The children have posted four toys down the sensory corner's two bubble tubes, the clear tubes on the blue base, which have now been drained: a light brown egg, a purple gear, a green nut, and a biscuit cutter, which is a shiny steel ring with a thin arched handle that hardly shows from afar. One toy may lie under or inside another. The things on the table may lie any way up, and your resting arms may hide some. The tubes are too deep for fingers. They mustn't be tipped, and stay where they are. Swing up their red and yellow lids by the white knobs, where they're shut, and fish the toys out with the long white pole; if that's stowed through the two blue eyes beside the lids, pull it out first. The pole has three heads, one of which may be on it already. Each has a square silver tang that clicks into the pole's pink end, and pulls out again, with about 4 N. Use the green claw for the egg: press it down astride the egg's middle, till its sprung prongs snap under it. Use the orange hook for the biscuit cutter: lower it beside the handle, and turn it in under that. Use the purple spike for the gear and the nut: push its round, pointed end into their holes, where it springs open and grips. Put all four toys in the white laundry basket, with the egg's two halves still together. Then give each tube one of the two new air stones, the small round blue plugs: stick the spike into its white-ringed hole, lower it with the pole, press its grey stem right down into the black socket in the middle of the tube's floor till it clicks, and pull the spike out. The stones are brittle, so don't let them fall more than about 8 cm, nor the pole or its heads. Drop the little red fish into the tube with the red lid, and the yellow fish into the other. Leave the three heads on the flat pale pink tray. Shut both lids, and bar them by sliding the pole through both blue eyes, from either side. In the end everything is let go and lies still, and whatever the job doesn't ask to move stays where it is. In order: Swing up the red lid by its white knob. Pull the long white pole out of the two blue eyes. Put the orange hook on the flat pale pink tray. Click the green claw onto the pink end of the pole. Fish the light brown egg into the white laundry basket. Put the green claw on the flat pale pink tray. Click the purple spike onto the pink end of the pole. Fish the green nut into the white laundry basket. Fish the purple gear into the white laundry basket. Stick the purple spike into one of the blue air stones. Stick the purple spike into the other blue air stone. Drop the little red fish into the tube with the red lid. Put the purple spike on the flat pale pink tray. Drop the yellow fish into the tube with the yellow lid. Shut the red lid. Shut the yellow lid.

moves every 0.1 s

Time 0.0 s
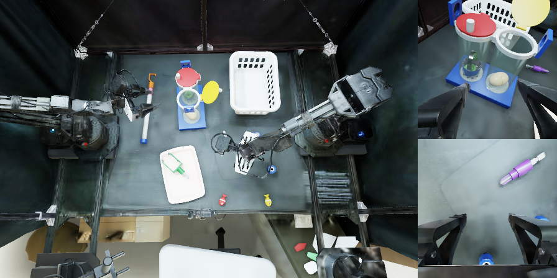C573 R527738304489599509471505404061 L448706352585537538547481414061

R491489505499499501475 L499503498504501503485
R481479509499498502475 L497506495507503507485
R472469512498498503486 L497507493509504509492
R475473510498499503500 L498505496506502506500
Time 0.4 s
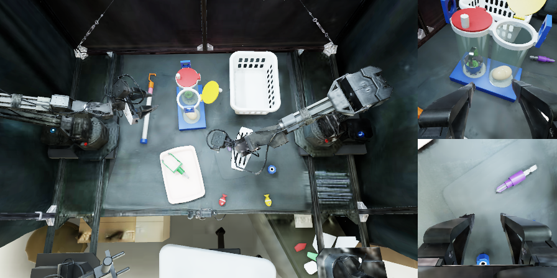C573 R523733307489599508473505404037 L447708351583541538544493410046

R475472510498499504500 L498505496506502506500
R472469510497498505500 L497506496508502508500
R469467513497498505500 L497506494509503509500
R469466516497498505500 L497506494510504509500
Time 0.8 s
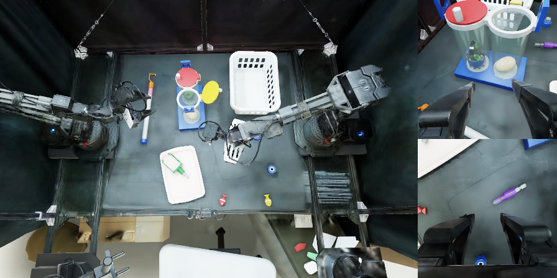C573 R515724311486599505475502403037 L445710349580545539541506409046

R470466516498497504500 L497505494510504509500
R469465516498497505500 L497505495510504510500
R479475510498498504500 L499502496506502506500
R479476512498498504500 L500500496505502505500
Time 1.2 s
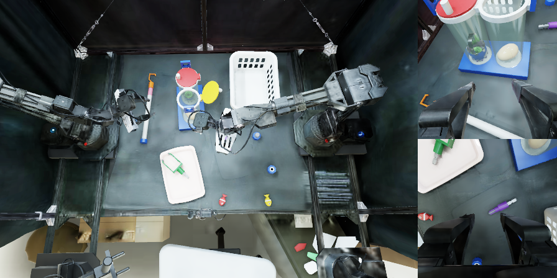C573 R507716316483599503478499402037 L443714347577550540534521408046

R476471513498497505500 L500501495507503507500
R471466518498497505500 L500502494508504508500
R480475513499499504500 L502498495505503505500
R480474515499499505500 L502499496505503505500
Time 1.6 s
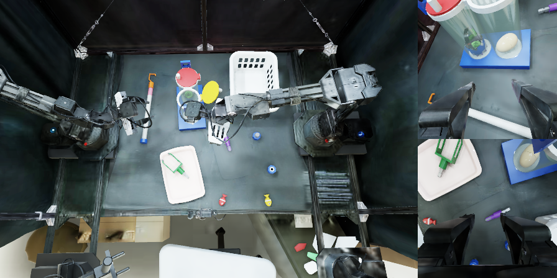C573 R501709321481598501480497402037 L442716346574554541528531409046

R477471516499497506500 L501500495506504507500
R473466520498496507500 L500501494508505509500
R475466526498496507500 L500502493508505509500
R476467529499497508500 L500502493507505509500
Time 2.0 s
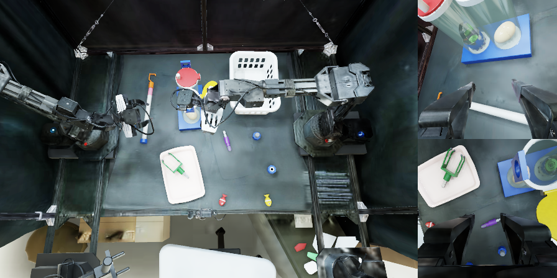C573 R493700328475597499485495401037 L441718344569559542517544412046

R476467529499497508500 L500502493507505509500
R478470531500496509500 L500502493507505509500
R480474534500495509500 L500502493507506509500
R481476536501495509500 L500501493507506509500
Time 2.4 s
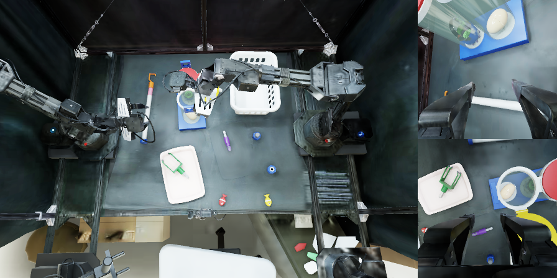C573 R486693339469595497491494401037 L439721342563564543503554416046

R482479539501495509500 L500501493506506509500
R484483539502495509500 L500501493506506510500
R484485541502496509500 L500502494506506509500
R485487541502495510500 L500502493506506509500
